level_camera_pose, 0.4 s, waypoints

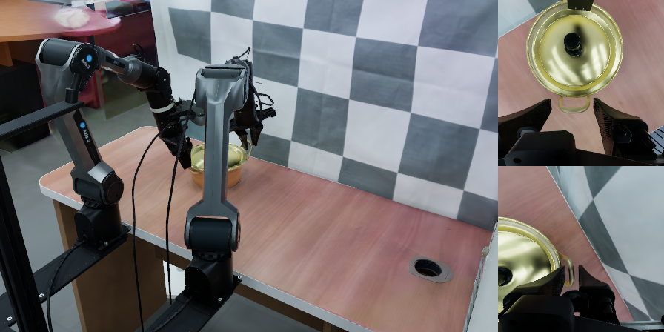R 4 576 1182, 11 97 23, 88 -20 42, 24. L -171 578 1098, 22 97 11, 46 0 -89, 73. Camera 666, 0 48 88, 100 -1 0
R501644546511597523588480542024 L457644524522597511546500411073

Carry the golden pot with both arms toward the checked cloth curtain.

R501644546511596524588479542020 L457646524521597510545499411068
